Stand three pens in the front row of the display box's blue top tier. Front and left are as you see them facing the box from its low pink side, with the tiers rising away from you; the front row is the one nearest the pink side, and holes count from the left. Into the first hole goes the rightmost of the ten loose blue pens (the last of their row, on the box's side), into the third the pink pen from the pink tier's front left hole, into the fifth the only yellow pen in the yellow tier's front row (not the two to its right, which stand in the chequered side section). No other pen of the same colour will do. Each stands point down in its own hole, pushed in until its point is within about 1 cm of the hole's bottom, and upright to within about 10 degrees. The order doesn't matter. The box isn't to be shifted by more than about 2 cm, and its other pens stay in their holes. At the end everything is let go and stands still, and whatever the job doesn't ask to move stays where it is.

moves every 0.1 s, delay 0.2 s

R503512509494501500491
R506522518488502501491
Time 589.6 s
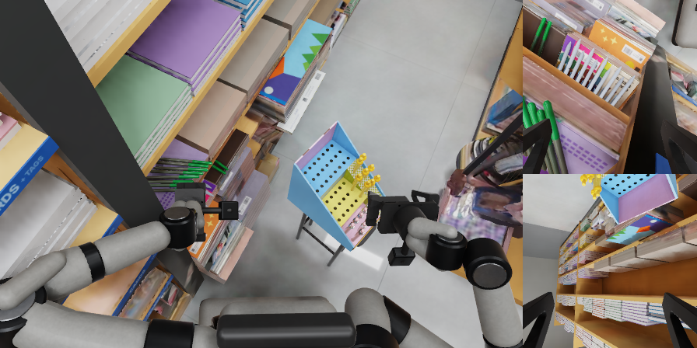C565 R572699331497563577400499497089e613711241 L464742334497596529502529404089e418652264

R508522519488503501495
R507521518489503500490
R509525521487504501490e509491525
R508522518489503501495e508493523
R506514519491503500491
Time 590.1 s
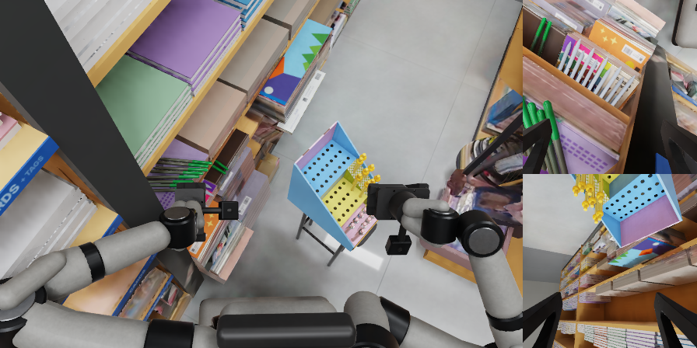C565 R574712339498580560400497500069e616705248 L464742334497596529502529404089e418652264

R508518522489503500491
R509521519489503499495
R507521518489503500490
R508525521487504500490
R508522519489503500495
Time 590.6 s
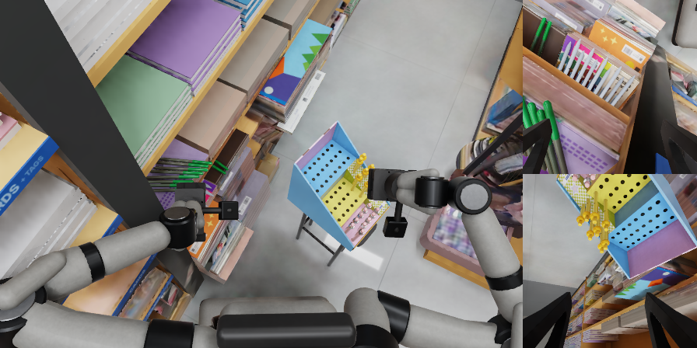C565 R576721348499589545400497503056e619698261 L464742334497596529502529404089e418652264

R506521518489502500491
R506524521487503501490
R506522518489502501494
R505521518489502501490e494468531
R506526519487502501491e489463538
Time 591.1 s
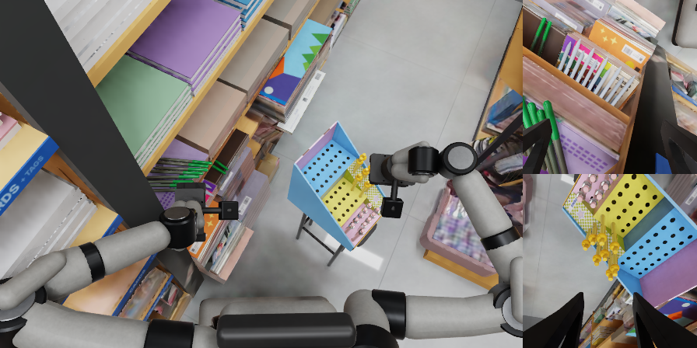C565 R579734358501597524400498509039e617688275 L464742334497596529502529404089e418652264

R506513520491502499495
R503512519493501499493
R503526512490501501493
R504531507490501500500
R502526504495500500500
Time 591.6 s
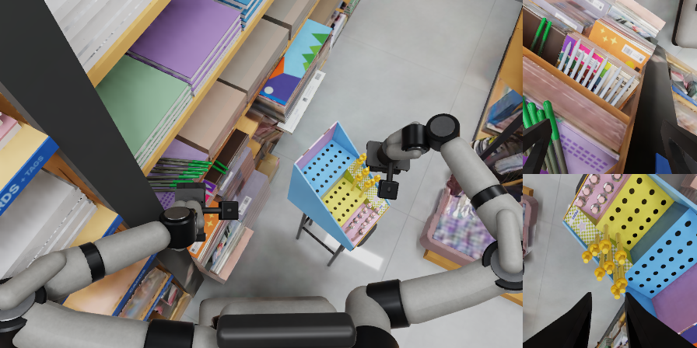C565 R581744366500600507401500513025e612678289 L464742334497596529502529404089e418652264

R501520503e493496510
R503517501e495494507
R502511503
R500506505
R501506504
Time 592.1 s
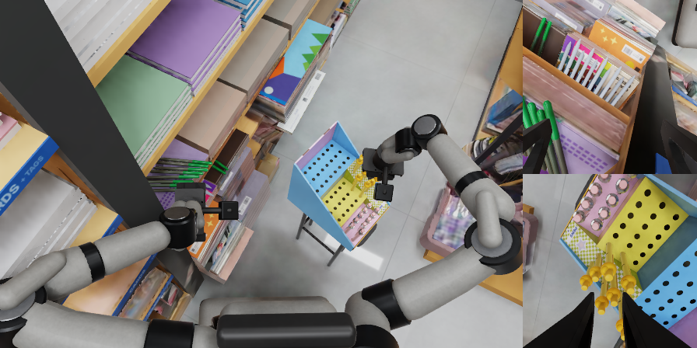C565 R582757367500600499401500513022e607677297 L464742334497596529502529404089e418652264

R502506503e496494505
R502505504e495491506
R502503504
R501504503
R502504502
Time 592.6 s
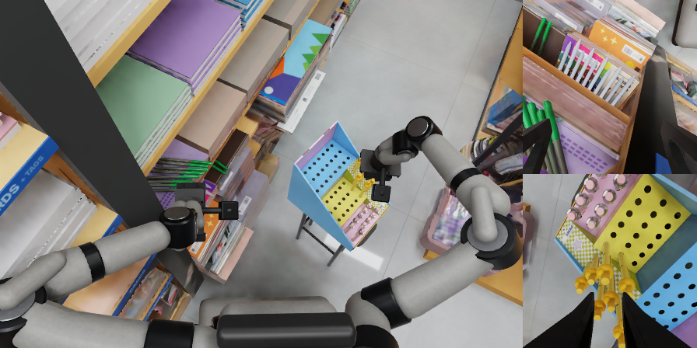C565 R581760367499600500401500513022e606676299 L464742334497596529502529404089e418652264

R502502502e497494503
R502500502e497493503
R502498502
R501497503
R501498503
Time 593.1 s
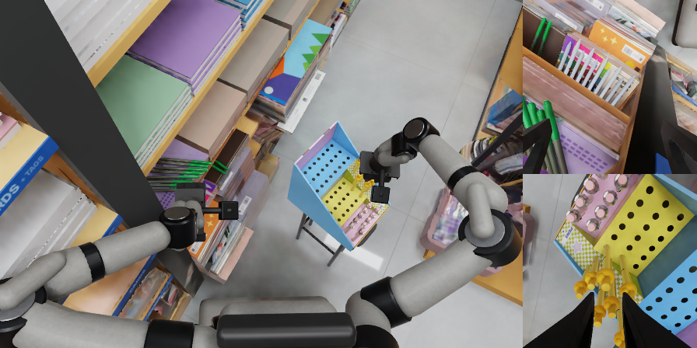C565 R582762367500600499401500513022e605675300 L464742334497596529502529404089e418652264

R502499502
R501499501
hold
hold
hold
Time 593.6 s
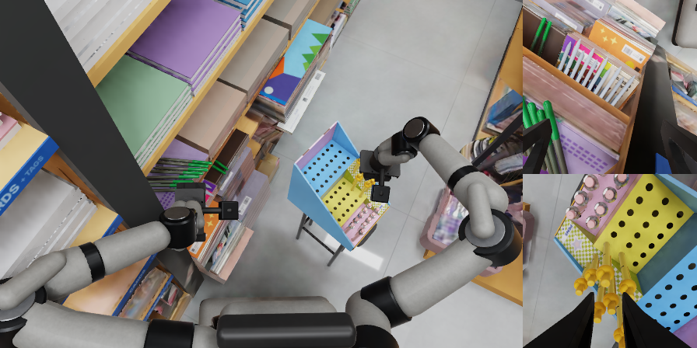C565 R582762368500600500401500513022e605675300 L464742334497596529502529404089e418652264

hold
R501507501
R502513502
R503512500
R501511499e494496507
R500509501e492493508
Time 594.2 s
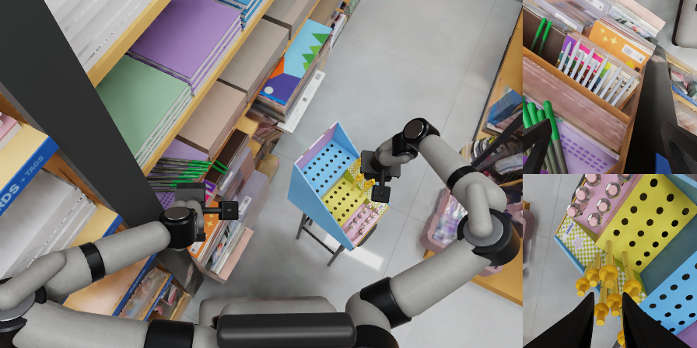C565 R583764368500600500401500513022e604675300 L464742334497596529502529404089e418652264

R501508500
R500507499
R501507499
R501508498e494496506
R500508499e493494507
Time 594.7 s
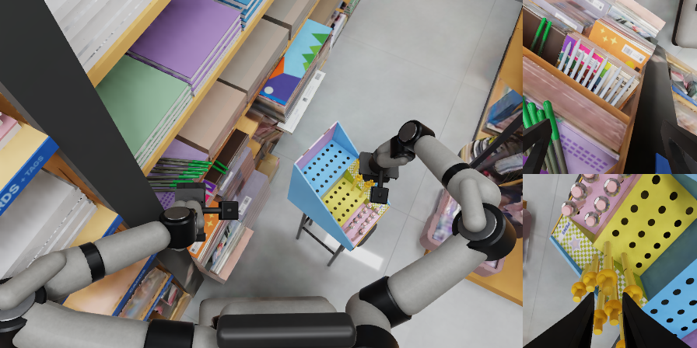C565 R583767369499600501401499513022e602674303 L464742334497596529502529404089e418652264

R500507498
R499503500499500500478
R499502499499500500478
R499500499499500500491
R500501498499500500492
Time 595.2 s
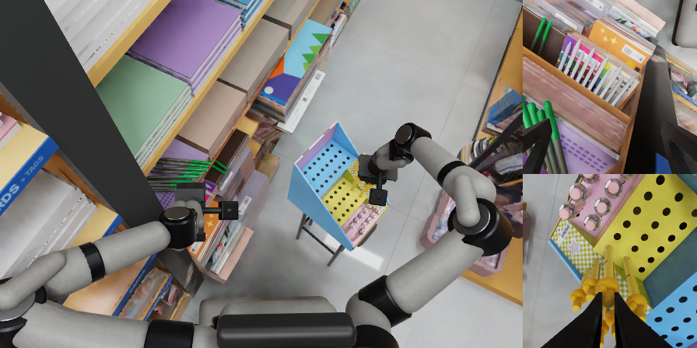C565 R583770369500600501401500513009e601674304 L464742334497596529502529404089e418652264

R500501498499500500492
R500501498500500500492
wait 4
R500490500
R500479500
R500471500
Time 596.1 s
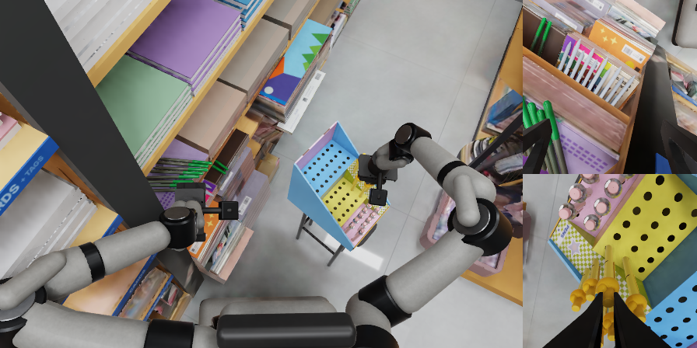C565 R583770369500600501401500513008e601673304 L464742334497596529502529404089e418652264

R500468501
R498458499499503500492
R494447498499506500492
R483443503501506499492
R475446506502506499492
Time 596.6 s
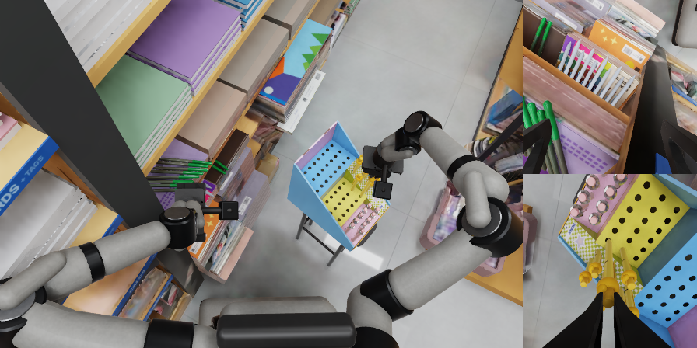C565 R582755368499600499401499517008e600664302 L464742334497596529502529404089e418652264

R474467514501504498492
R478484523500504498492
R481495522499504498492e487508517
R484498515e497513511
R490505512500502500492
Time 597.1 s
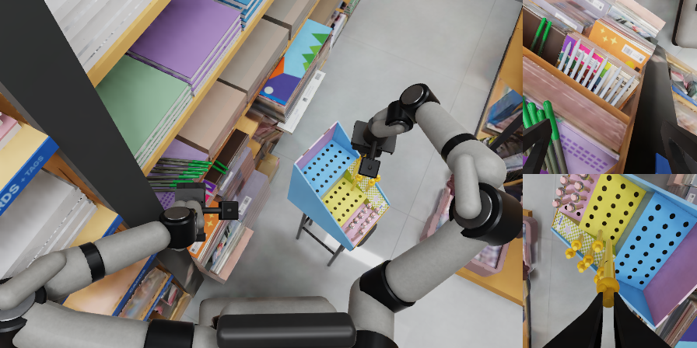C565 R569736375501600500404501527008e591652303 L464742334497596529502529404089e418652264

R494511511
R493512508500502499492
R492508508e505517504
R493505507e509519503
R497505505
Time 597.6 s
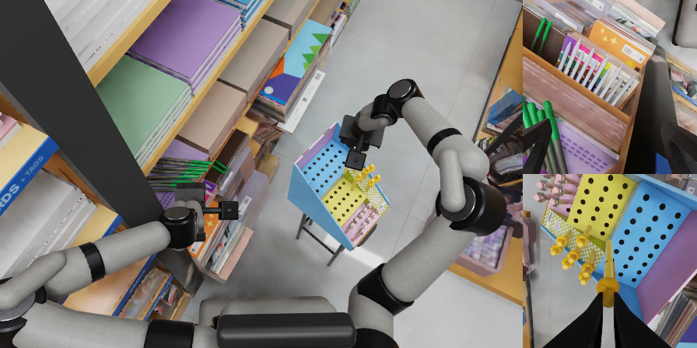C565 R566740379501600499404501529008e589657307 L464742334497596529502529404089e418652264

R500506504
R498504505500502500492
R497504505e503512503
R497504505e504514502
R498503503
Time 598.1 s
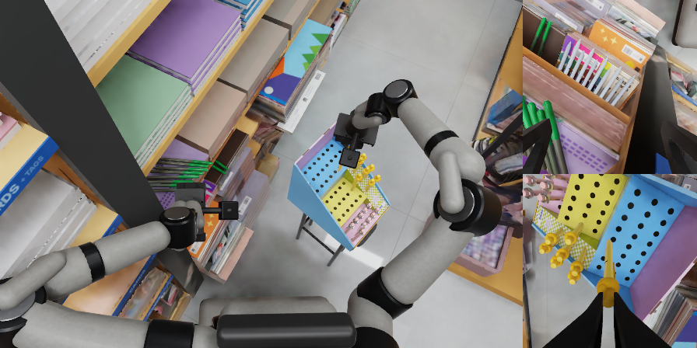C565 R563742381501600500405501530008e590662309 L464742334497596529502529404089e418652264

R501501502
R500498501
R500498502
R500498501
hold
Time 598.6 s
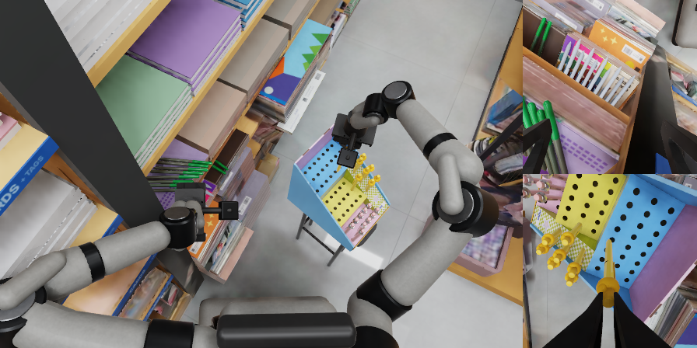C565 R563743382500600499405501530008e591665309 L464742334497596529502529404089e418652264

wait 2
R498502502
R498504503
R497505503
R497507502
R498506502
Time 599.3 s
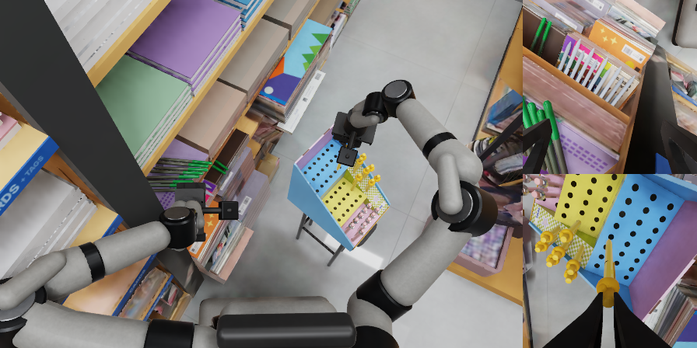C565 R563743383501600500405501531008e591665310 L464742334497596529502529404089e418652264

R499506501e503508501
R498506501e503509500
R502508500
R505509500
R500500500500500500492
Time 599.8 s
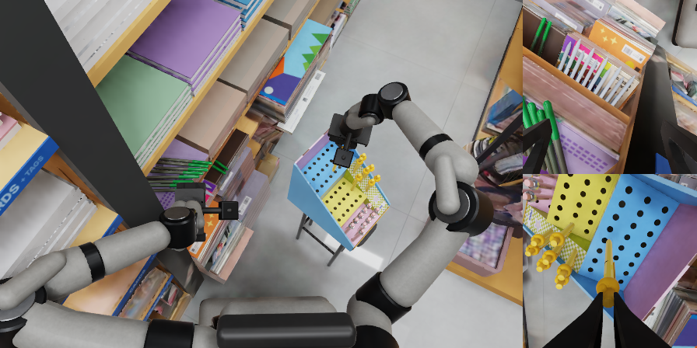C565 R561745383499600500405499530008e591668310 L464742334497596529502529404089e418652264

R500500500
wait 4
R501498500
R502496499
R504497498499500499492
R506499497
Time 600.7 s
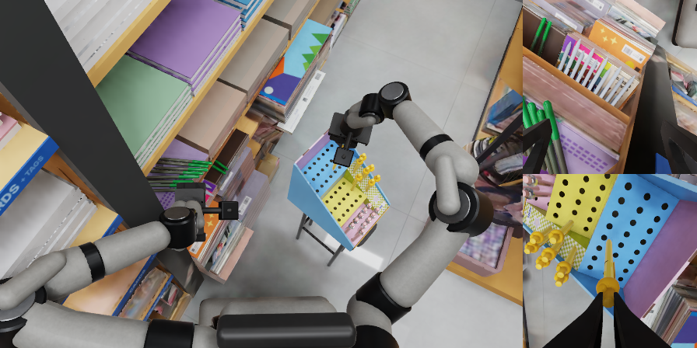C565 R561745384499600501405499531008e591668310 L464742334497596529502529404089e418652264

R505500498
R504500499
R503500499
R502501498
R503501498
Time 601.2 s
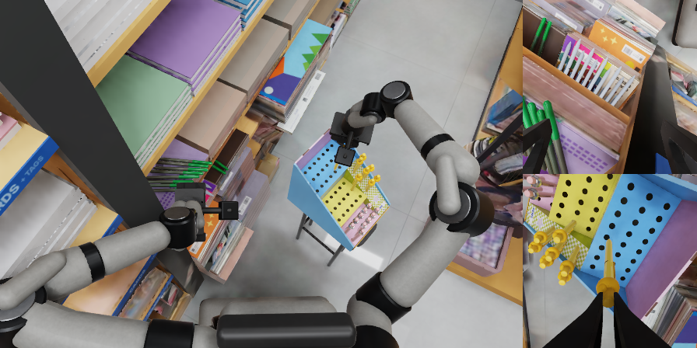C565 R561744384499600500405499531008e591668310 L464742334497596529502529404089e418652264

R503501499
R502501499
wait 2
R501501499
R501503499
R501504500
R501506500
R500507500
R499508500
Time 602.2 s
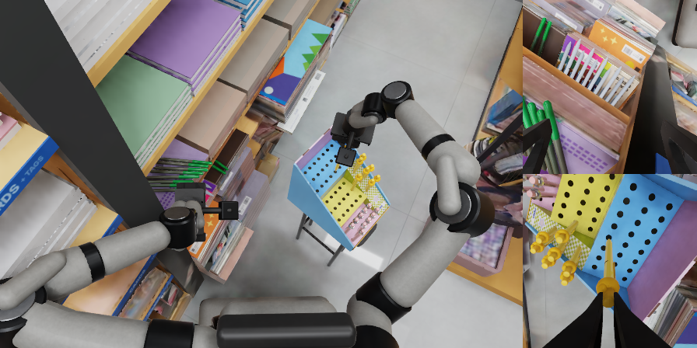C565 R562745383500600500405500530008e591668310 L464742334497596529502529404089e418652264

R498505500
R498506500
R499508501
R499509501
R499509501501500499492
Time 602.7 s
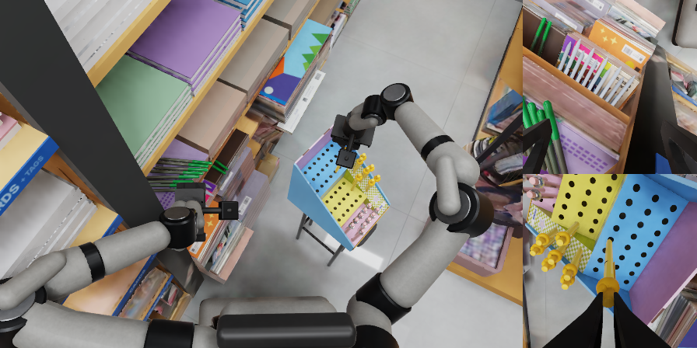C565 R563747383500600499405500530008e591669310 L464742334497596529502529404089e418652264

R499508501
R500508500
R499508500
R499509501
R499509500
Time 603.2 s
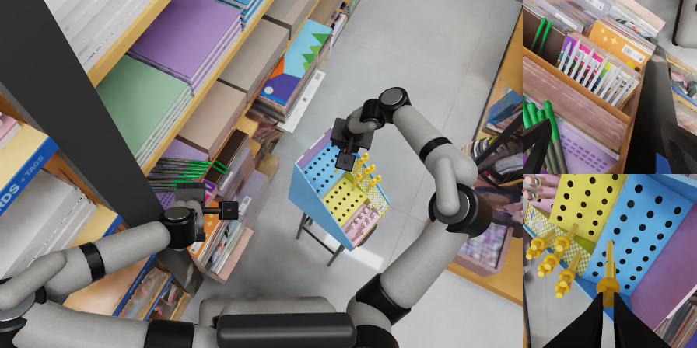C565 R563750383501600500405501531008e592671311 L464742334497596529502529404089e418652264

R499508500
R499508501
R498508501
R498508501
R498508501e497498502
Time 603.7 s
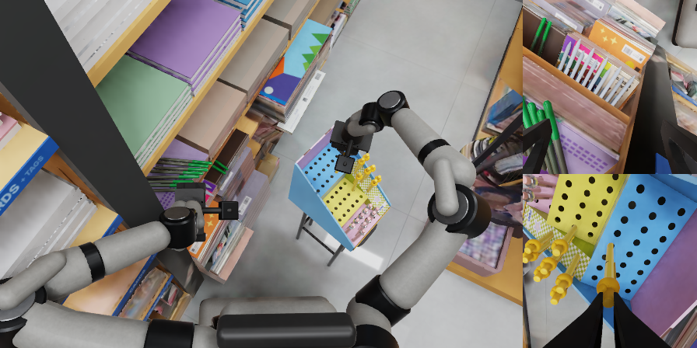C565 R563754382501600499405501531008e592672311 L464742334497596529502529404089e418652264

R498508501e497498502
R498505501
R498503501
R498502501
R498502501
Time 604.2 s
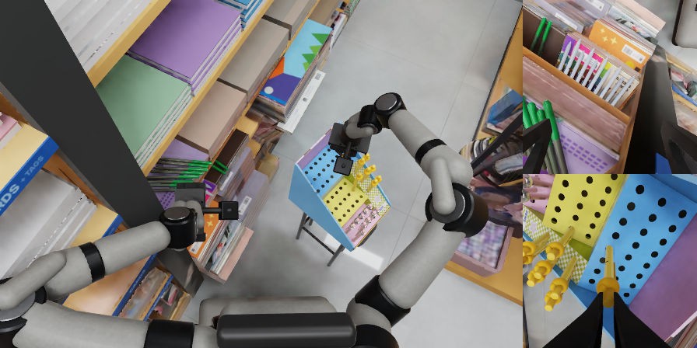C565 R563755383501600500405501530008e591672312 L464742334497596529502529404089e418652264

R498502501
R498502501
R498501501
R498501501
R500500500
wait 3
R500500500500500500515
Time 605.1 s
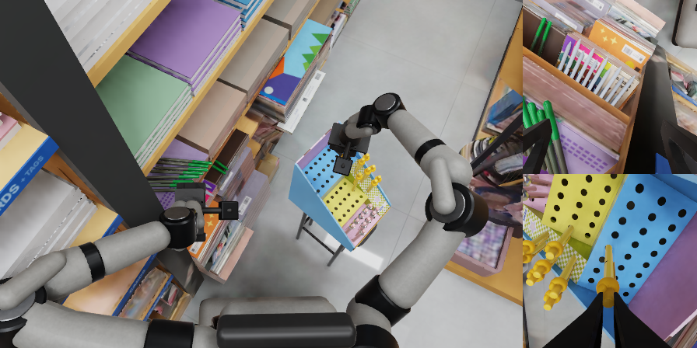C565 R562755383501600500405501530008e591672312 L464742334497596529502529404089e418652264

R500500500500500500515
R500500500500500500513
hold
hold
hold
hold
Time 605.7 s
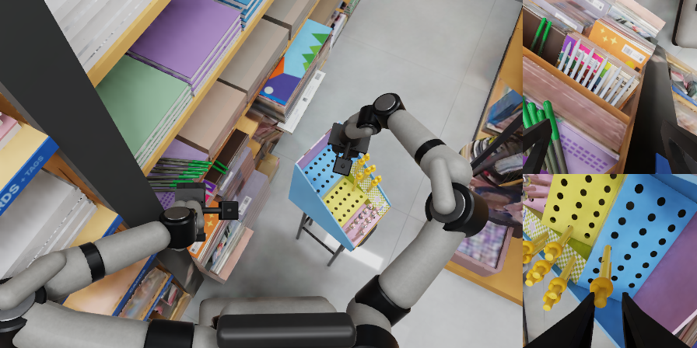C565 R562755383501600500405500530022e592671310 L464742334497596529502529404089e418652264

R504488488
R508476477500499500500
R513482472
R515496472
R514508466499500500500
R510506478
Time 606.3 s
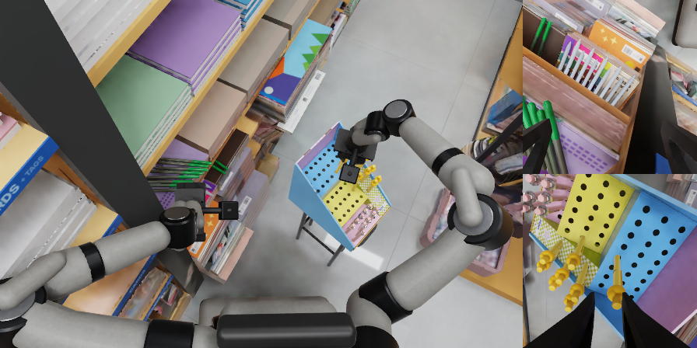C565 R566751372500600501404500528022e600668302 L464742334497596529502529404089e418652264

R509502482
R511503475501499499500
R512507467
R510505480
R509504481
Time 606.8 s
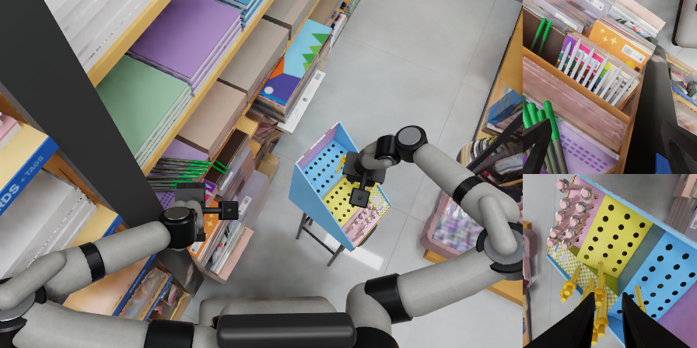C565 R571756357500600499404500527022e611674290 L464742334497596529502529404089e418652264

R511505475
R511510467500500501500
R508506480
R506510484
R508519481
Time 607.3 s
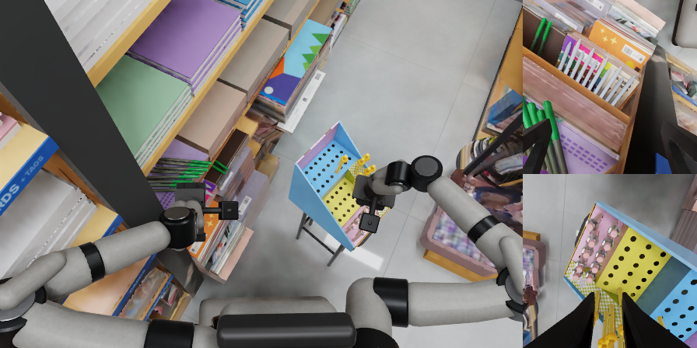C565 R576760346500600499404500528022e619686277 L464742334497596529502529404089e418652264

R507525477500498500500
R505517483
R503514493
R503514499
R501516498
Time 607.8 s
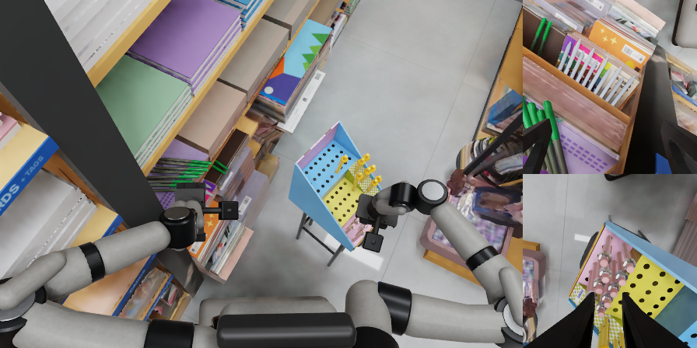C565 R579769338500600499404500527022e621699267 L464742334497596529502529404089e418652264

R501514498
R501512497
R501509498
R502508499
R502508499
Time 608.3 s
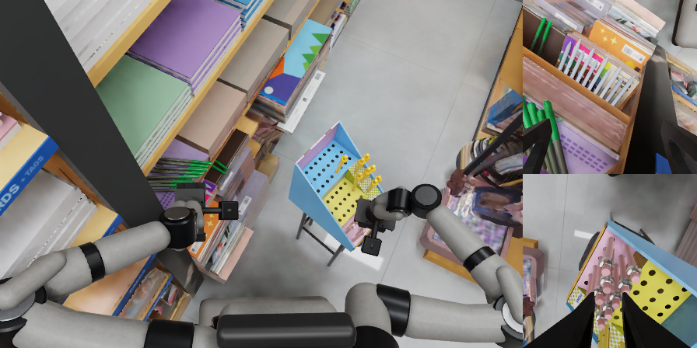C565 R579774337500600500403500526022e621699267 L464742334497596529502529404089e418652264

R502507499
R502507499
R502506500
R502504500
R502501500
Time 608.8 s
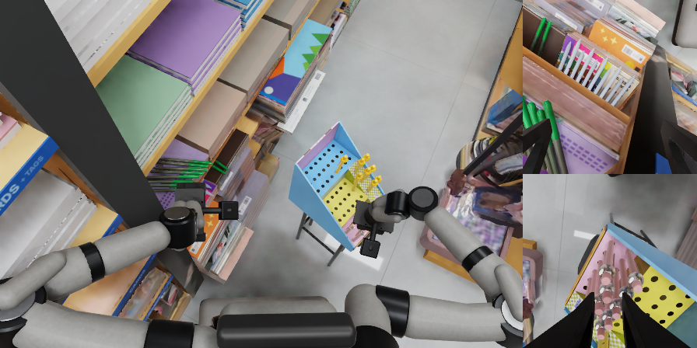C565 R579778337500600500403500526022e621698268 L464742334497596529502529404089e418652264

R502501500
R502501500
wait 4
R501505500
R500509500
R499511499
R499509498
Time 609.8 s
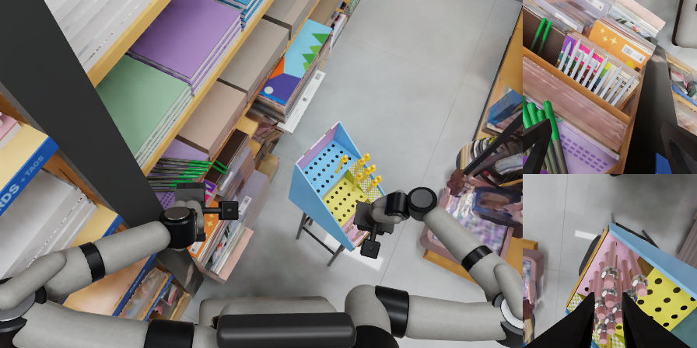C565 R580780337500600500404500526022e620698269 L464742334497596529502529404089e418652264

R500507499
R499507500
R499507500
R499507499
R499506499
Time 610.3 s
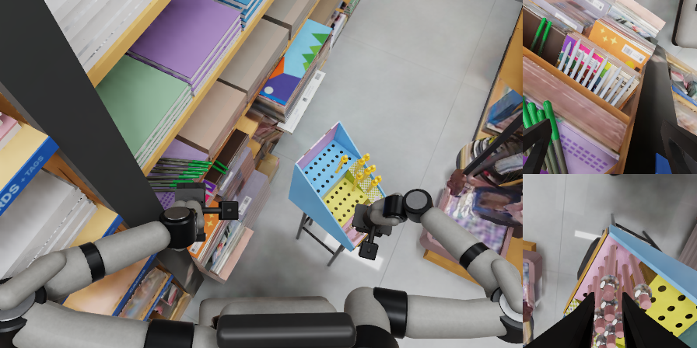C565 R579784337500600500404500526022e620696271 L464742334497596529502529404089e418652264

R499503499500500500478e501492505
R499501499500500501478e501492504
R499497502501499500491
R499499501500500500492
R499500500500500500492
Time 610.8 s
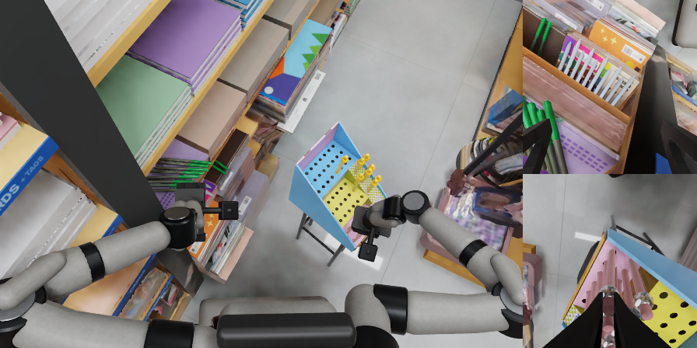C565 R580785336500600500404500527008e620694272 L464742334497596529502529404089e418652264

R499500499500500500492
hold
hold
hold
hold
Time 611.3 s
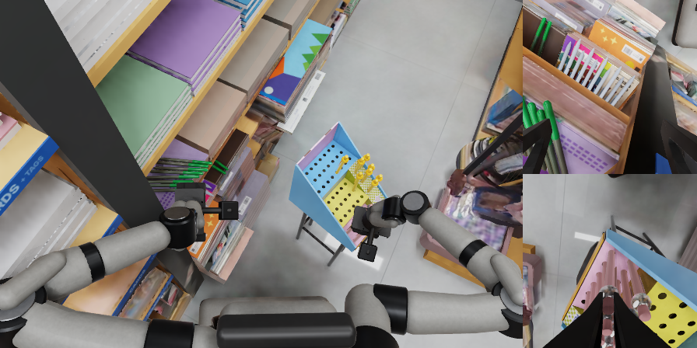C565 R579785336500600500404500527008e620695272 L464742334497596529502529404089e418652264

hold
R500489500
R500479500
R500472501
R500471501
R500459500500501501493
R499447501500502501493
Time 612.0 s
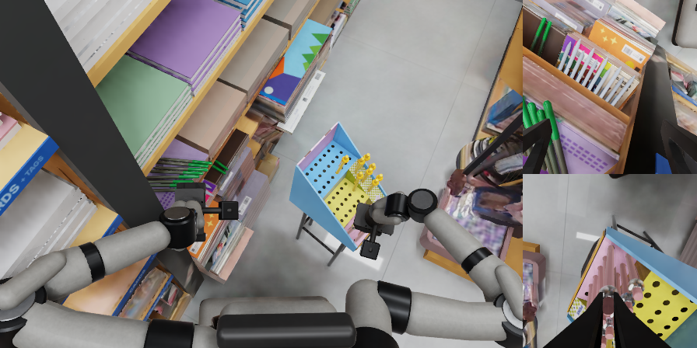C565 R580778336501600499404501528008e621699267 L464742334497596529502529404089e418652264

R499441502501502501493
R500442501501502500493
R496445505501503500493e501482504
R493446510501504500493e500470510
R488467517498503499493
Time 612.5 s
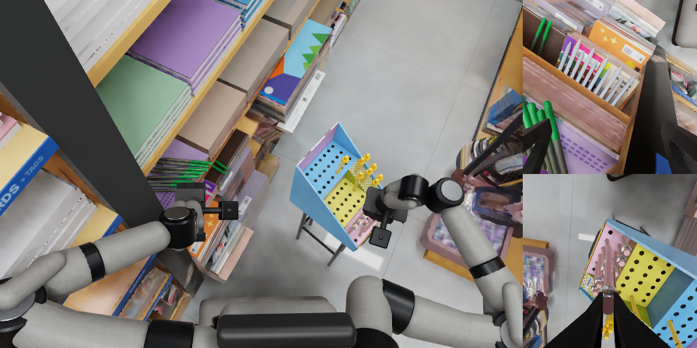C565 R579750337500600500405500532008e620704263 L464742334497596529502529404089e418652264

R481490520495502500493
R480491526497501500493
R488488519
R487495519501501500493
R482501525
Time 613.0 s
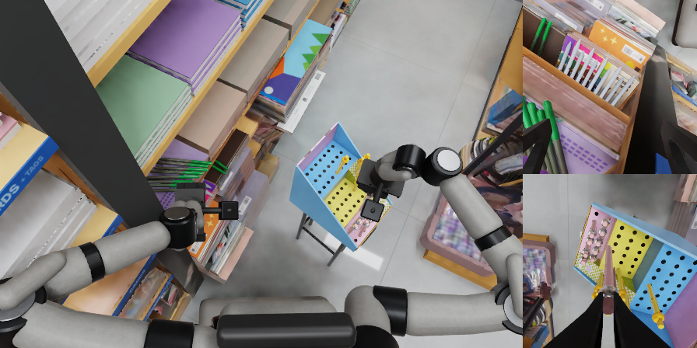C565 R573735348502600501407501536008e618687275 L464742334497596529502529404089e418652264

R479501531499502500493e485456536
R486500520e488464525
R487494523
R483494530502501500493
R481499528
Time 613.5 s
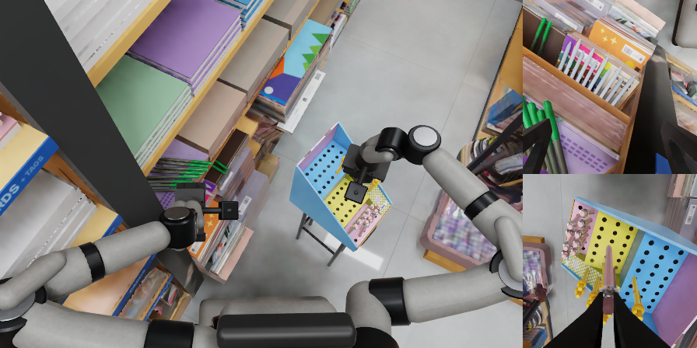C565 R566737357500600498408501540008e613675286 L464742334497596529502529404089e418652264

R484501519500501500493
R487506514
R489510512
R491511509
R492508508
